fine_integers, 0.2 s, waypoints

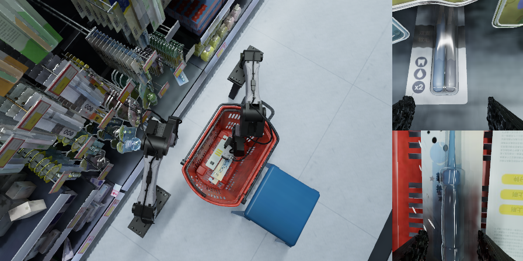R -181 -64 95, -10 33 -94, 99 3 -10, 44. L 247 68 227, 73 -5 -69, -3 -100 3, 63. Camera -89 173 1488, 11 -16 -98, -84 -55 0
-18061,-6430,9506,-19765,-20122,-2392,4372,24657,6843,22692,28455,-275,12253,6304

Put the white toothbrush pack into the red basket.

-18457,-6141,9485,-19867,-19871,-2574,4404,24994,8260,23038,28812,-270,13064,6204
